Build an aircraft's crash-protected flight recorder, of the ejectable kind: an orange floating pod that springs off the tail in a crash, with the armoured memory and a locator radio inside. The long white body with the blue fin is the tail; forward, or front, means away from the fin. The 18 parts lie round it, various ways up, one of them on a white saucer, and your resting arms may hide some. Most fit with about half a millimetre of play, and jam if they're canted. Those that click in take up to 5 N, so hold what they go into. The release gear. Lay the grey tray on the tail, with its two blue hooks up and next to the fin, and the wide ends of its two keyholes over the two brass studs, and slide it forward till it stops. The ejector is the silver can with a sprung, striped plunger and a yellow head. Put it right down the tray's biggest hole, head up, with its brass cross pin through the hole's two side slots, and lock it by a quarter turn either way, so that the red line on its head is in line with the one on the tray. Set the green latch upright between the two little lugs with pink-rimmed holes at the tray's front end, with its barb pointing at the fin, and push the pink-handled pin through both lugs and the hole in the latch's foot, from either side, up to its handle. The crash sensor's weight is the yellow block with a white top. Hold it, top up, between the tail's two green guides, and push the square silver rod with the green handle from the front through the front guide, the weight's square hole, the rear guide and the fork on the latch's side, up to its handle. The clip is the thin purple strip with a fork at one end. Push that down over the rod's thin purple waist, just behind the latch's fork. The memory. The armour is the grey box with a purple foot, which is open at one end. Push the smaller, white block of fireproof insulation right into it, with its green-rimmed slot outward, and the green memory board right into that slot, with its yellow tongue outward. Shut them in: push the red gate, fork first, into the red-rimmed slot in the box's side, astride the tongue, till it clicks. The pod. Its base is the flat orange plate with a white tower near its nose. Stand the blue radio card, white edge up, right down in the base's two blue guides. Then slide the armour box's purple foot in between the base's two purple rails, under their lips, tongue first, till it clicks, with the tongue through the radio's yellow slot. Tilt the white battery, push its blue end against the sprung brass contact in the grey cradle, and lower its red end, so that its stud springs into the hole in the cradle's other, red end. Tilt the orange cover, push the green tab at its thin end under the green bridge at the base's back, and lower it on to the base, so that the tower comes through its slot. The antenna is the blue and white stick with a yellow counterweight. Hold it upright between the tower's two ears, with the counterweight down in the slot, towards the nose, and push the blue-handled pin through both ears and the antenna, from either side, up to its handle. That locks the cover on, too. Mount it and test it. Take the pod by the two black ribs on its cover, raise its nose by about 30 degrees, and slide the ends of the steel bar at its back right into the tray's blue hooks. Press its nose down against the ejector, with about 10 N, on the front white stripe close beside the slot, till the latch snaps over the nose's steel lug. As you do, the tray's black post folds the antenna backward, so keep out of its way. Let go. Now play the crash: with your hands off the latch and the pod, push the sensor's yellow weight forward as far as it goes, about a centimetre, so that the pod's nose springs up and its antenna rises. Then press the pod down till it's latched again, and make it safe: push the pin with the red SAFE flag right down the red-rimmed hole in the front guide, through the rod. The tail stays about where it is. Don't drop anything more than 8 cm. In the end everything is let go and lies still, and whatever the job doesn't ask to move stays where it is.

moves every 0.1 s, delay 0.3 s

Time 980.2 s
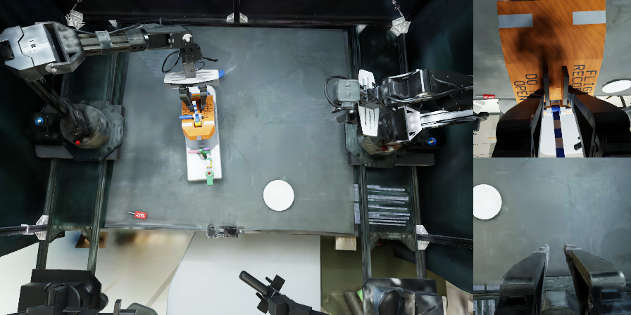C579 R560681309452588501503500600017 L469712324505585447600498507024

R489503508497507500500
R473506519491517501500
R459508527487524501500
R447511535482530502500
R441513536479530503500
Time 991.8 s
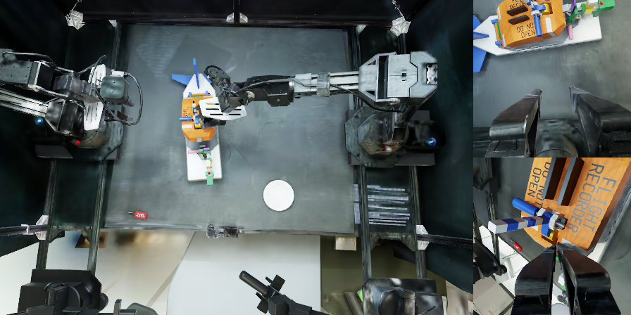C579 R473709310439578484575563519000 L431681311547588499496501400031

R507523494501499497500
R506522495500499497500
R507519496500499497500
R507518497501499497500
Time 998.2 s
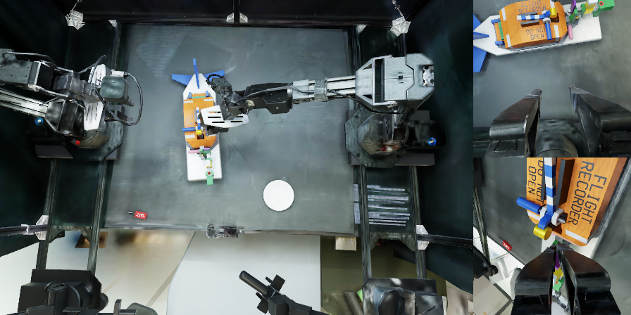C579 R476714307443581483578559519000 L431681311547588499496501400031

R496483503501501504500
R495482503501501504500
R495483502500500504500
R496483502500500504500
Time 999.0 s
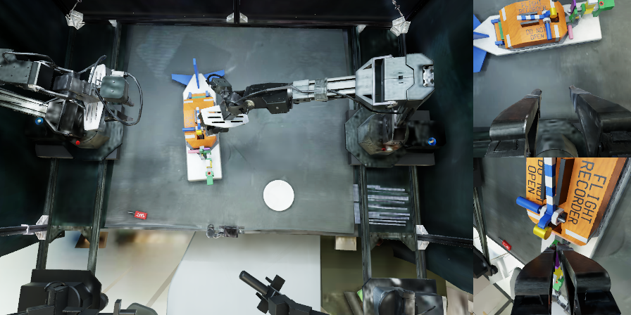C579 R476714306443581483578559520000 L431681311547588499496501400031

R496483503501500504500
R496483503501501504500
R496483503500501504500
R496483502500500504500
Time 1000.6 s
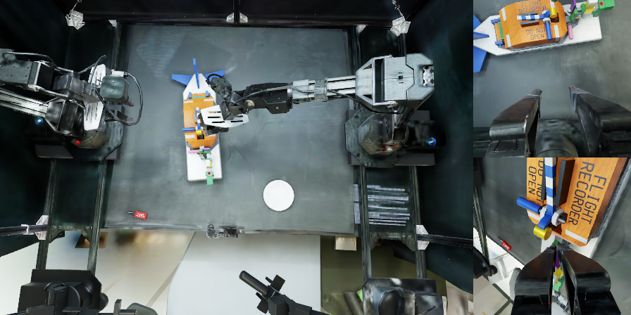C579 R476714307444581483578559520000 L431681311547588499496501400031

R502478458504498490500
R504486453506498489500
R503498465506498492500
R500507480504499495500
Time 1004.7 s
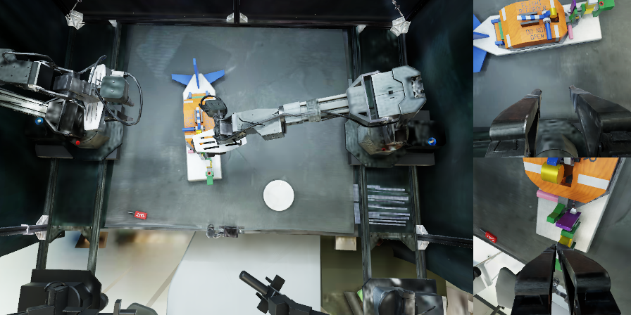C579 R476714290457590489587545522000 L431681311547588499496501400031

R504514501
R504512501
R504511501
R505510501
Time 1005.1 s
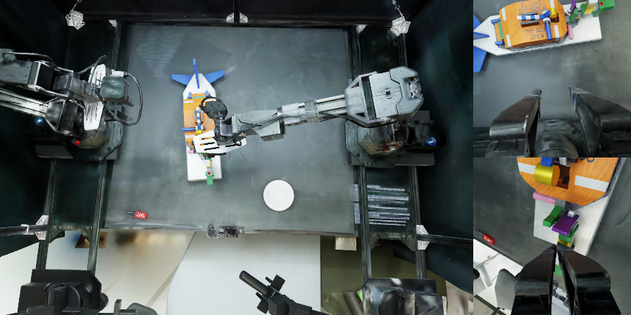C579 R476716290457590489587545521000 L431681311547588499496501400031

R505510501
R504510501
R504510501
R504509501
R504509501
R504509501
R504509501
R504509501
R504509501
R504509501
R504508501
R503505501
R501502501
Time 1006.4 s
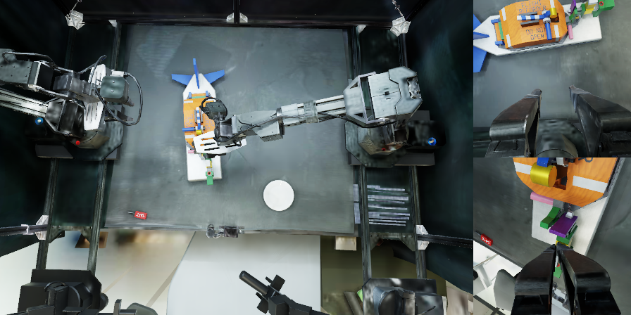C579 R476718290458590488587544522000 L431681311547588499496501400031

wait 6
R501501498
R500500495
R501500491
R501499489499499500500
R501499486
R501499485
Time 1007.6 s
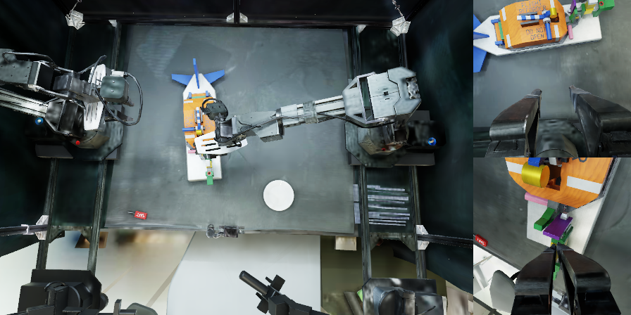C579 R477719290459590489588543523000 L431681311547588499496501400031

R502500485
R502500481
R503500478499497500500
R503500476499497500500
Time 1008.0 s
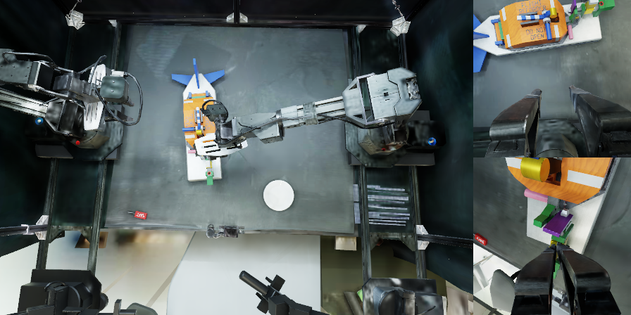C579 R477719289459590488588543522000 L431681311547588499496501400031

R503500477499497500500
R504500475499496500500
R504499474499496500500
R504499472498496500500
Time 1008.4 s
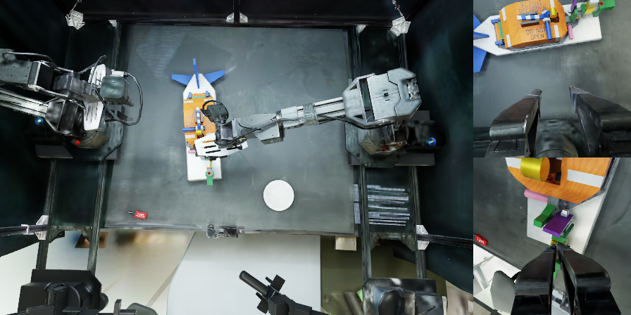C579 R477719289459590489588543522000 L431681311547588499496501400031

R505500470498496500500
R504499471498496500500
R504499473499496500500
R504499472499496500500
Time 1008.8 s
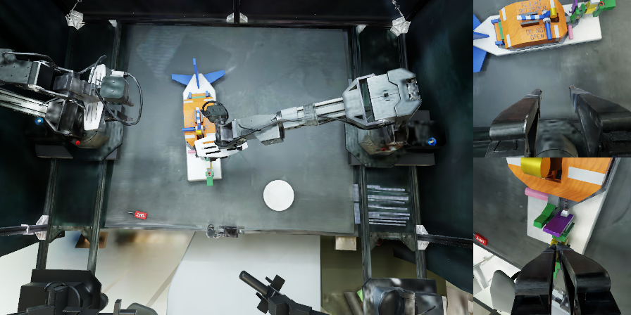C579 R477719289459590489588543522000 L431681311547588499496501400031

R504499472498496500500
R504499473498496500500
R504499473498496500500
R504499473498496500500
R504499473498496500500
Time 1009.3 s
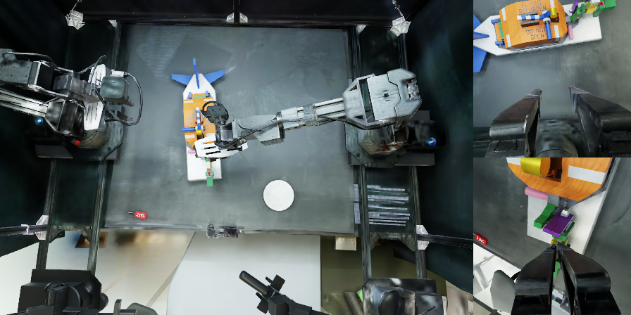C579 R477719288459590489588543522000 L431681311547588499496501400031

R504499473498496500500
R504499473498496500500
R504499473498496500500
R504499473498496500500
R504499474498496500500
R504499475498496500500
R504500478499497500500
R503500482499497500500
R503500486499497500500
R502500490
R501499493499498500500
R501500497
R501499500500500500500
R500498504
R499491504
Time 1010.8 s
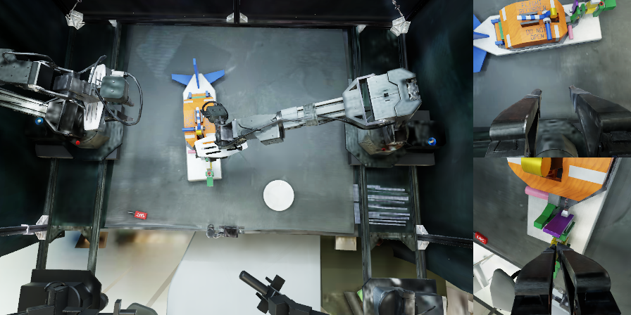C579 R477719288459590488587543523000 L431681311547588499496501400031

R499484504
R498475502
R496468500
R495468500500500504500
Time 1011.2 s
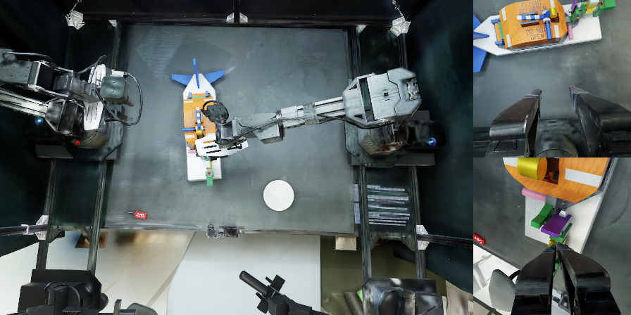C579 R478720289460591488588541523000 L431681311547588499496501400031

R495472500500500504500
R495478500499501504500
R495480499499501504500
R494482500499501504500
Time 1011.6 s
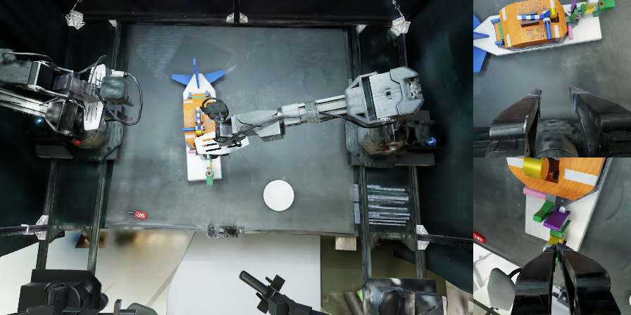C579 R479716290462592488589540523000 L431681311547588499496501400031

R494482500499501504500
R495482500499501504500
R495482499500501504500
R495482499500501504500
R495482499499500504500
R495482499499500504500
R495482498499501504500
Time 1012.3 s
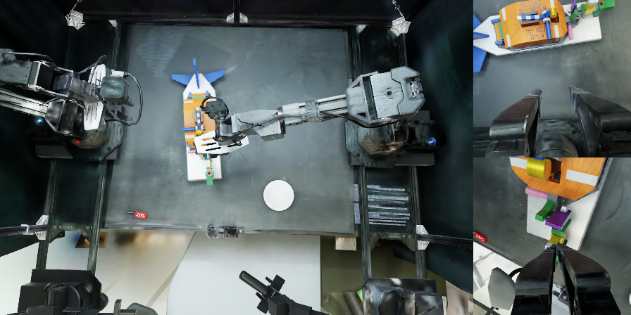C579 R479715290462592489589540523000 L431681311547588499496501400031

R495482499500500504500
R495482499500500504500
R495482499500500504500
R495482499499501504500
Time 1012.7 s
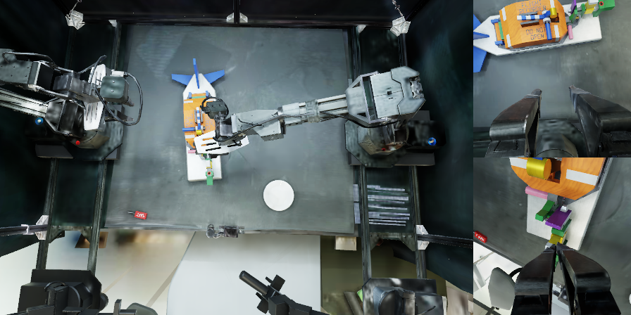C579 R479715290462592488589540523000 L431681311547588499496501400031

R495482498499501504500
R495482499499501504500
R495482499499500504500
R495482499499500504500
R495482499500500504500
R495482499500501504500
R495482499500501504500
R494482499499500504500
R495482498499500504500
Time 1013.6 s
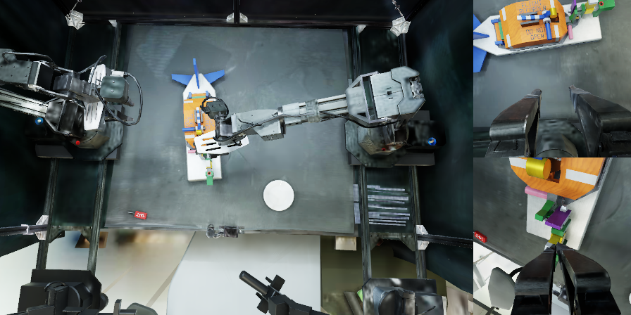C579 R479715290462592488589540523000 L431681311547588499496501400031

R495482499499501504500
R495482499500500504500
R495482499500500504500
R495485499500501504500
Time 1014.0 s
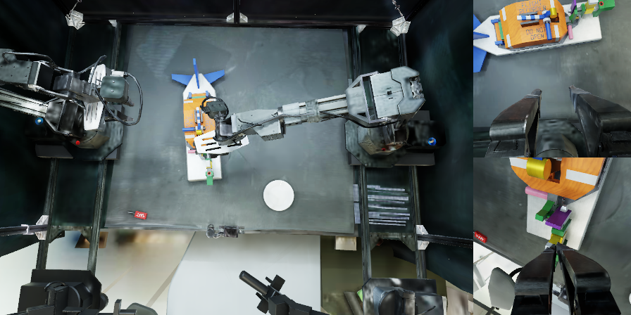C579 R479715290462592488589540523000 L431681311547588499496501400031

R494487499499501504500
R495493499499500504500
R496499500499501503500
R497502501
R498504501
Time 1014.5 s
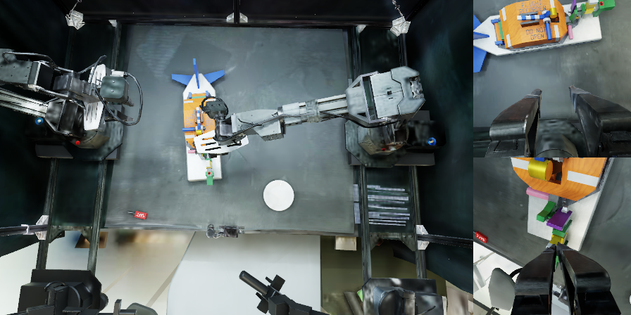C579 R478715290461591489588540523000 L431681311547588499496501400031

R499506501
R500508501
R500508501
R500507501
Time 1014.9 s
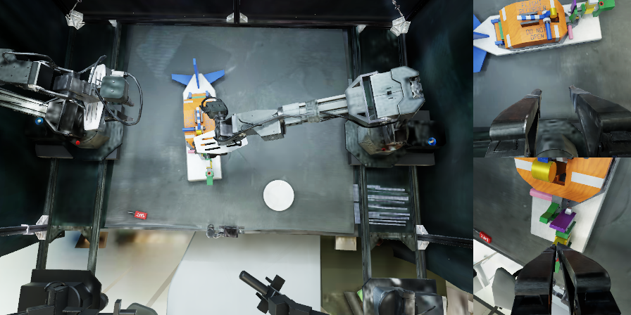C579 R477716290459590488588543522000 L431681311547588499496501400031

R500506501
R500504501
R500503500
hold
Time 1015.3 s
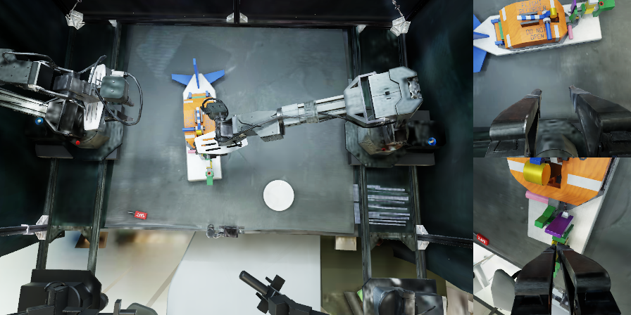C579 R478718290459590488588543522000 L431681311547588499496501400031

hold
hold
hold
R500500497
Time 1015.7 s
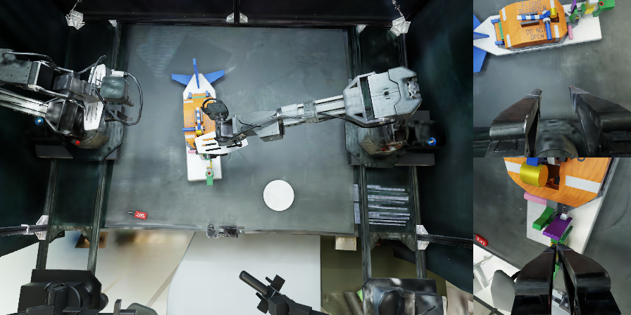C579 R478719290459590488588543522000 L431681311547588499496501400031

R500499494501499501500
R500499490
R501499486
R502499482499498500500
R502499482
R503499480
R504499476499497500500
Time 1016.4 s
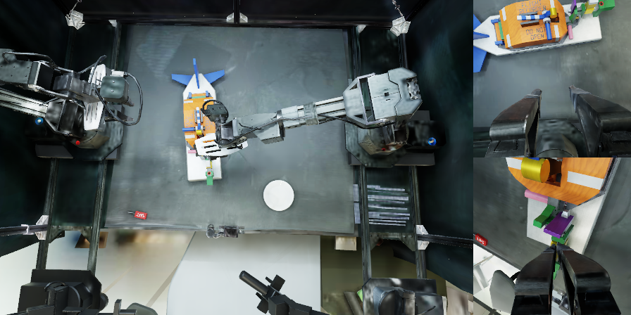C579 R477719289458590489587543523000 L431681311547588499496501400031

R504499472499496500500
R505499470498496500500
R505499470498496500500
R506499469498495500500
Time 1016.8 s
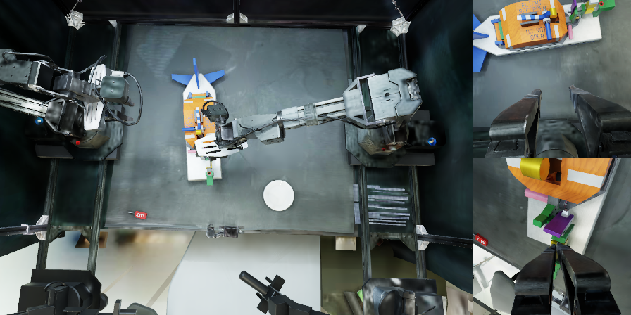C579 R477719289458590489587543522000 L431681311547588499496501400031

R506499466498495500500
R507499463498495499500
R507499461498494499500
R507499462498494499500
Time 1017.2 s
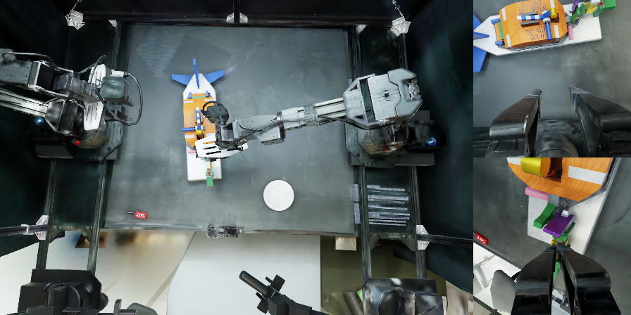C579 R477719288458590489587543522000 L431681311547588499496501400031

R506499466498495500500
R506498466498495500500
R506498466498494500500
R506498466498495500500
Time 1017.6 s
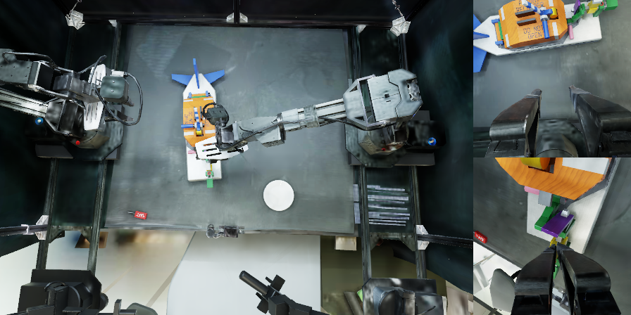C579 R478719287458590489587543523000 L431681311547588499496501400031

R506498466498495500500
R506498466498495500500
R506498466498494500500
R506498466498494500500
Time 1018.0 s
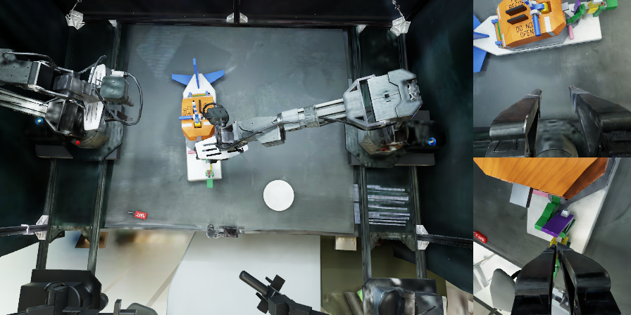C579 R478719287458590489587543523000 L431681311547588499496501400031

R506498466498495500500
R506498466498495500500
R506498466498495500500
R506499467498495500500
R506499469499495500500
R505499472499495500500
R505499476499496500500
R504499480499496500500
R504499484499497500500
R503499488
R502499492
R502499496499499500500
R501499500
R500498503500500500500
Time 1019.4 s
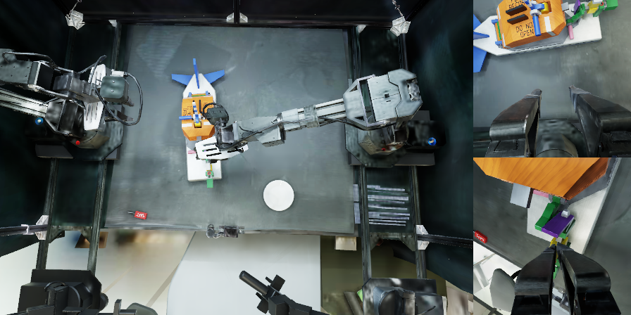C579 R478719287458590488587544523000 L431681311547588499496501400031

R499497506
R499491506
R499484505501500500500
R498475502
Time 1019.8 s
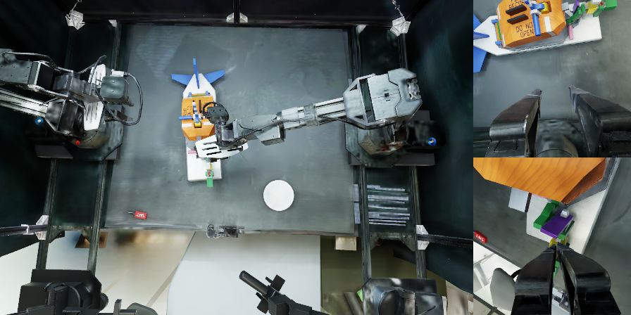C579 R478720288458590488587543523000 L431681311547588499496501400031

R496467500
R495467500499501504500
R495471499499501504500
R495478500499501504500
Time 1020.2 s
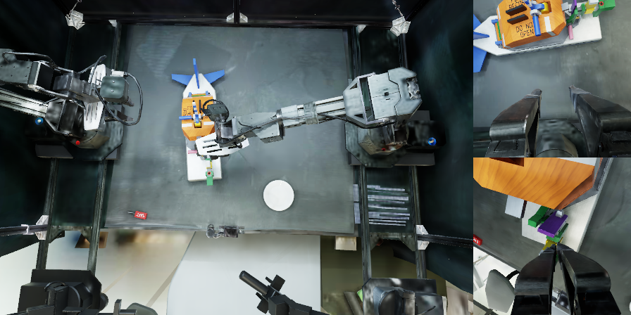C579 R479719290462592489589540524000 L431681311547588499496501400031

R495480500499501504500
R494481500499501504500
R495482500500501504500
R495482499500501504500
